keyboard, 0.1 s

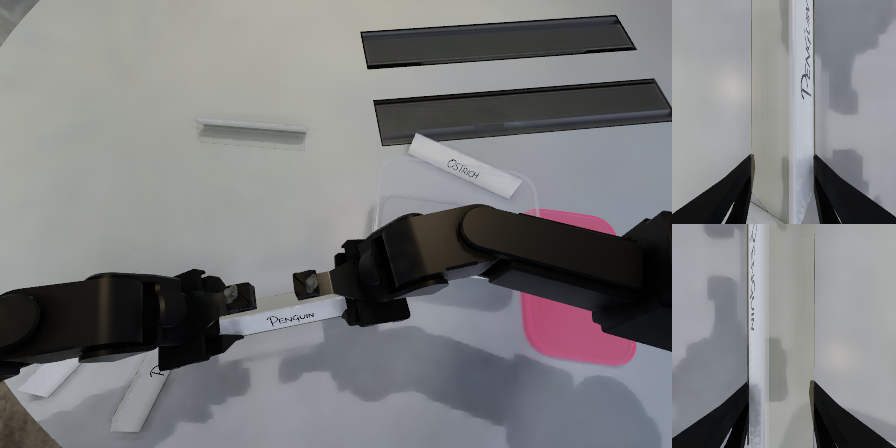R 22 490 93, -38 92 -9, -20 1 98, 43. L -131 489 63, 45 89 10, 20 1 -98, 43. Camera 562, 2 92 39, 100 -2 0

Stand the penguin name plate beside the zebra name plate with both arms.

R> r3 w1 x43 L> r4 w2 x43
